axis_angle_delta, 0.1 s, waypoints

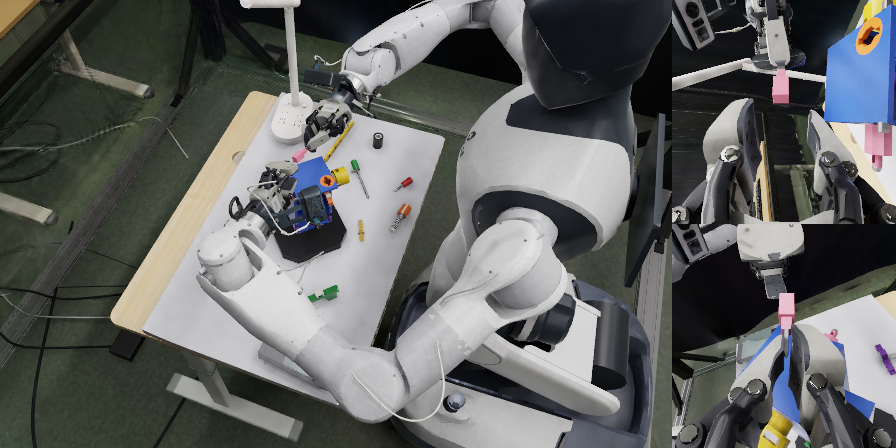R 433 37 332, 18 98 -8, 93 -19 -30, 2. L 440 121 341, -5 -99 -14, -28 15 -95, 35. Camera 110 743 1244, 19 -51 -84, -94 -35 0

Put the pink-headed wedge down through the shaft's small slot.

right position: 0.0 0.0 0.0; rotation: 0.57 -0.54 -0.63 0.2; gripper: 0.0
left position: 0.4 -0.4 0.2; rotation: 0.41 -0.45 -0.79 0.9; gripper: 3.6
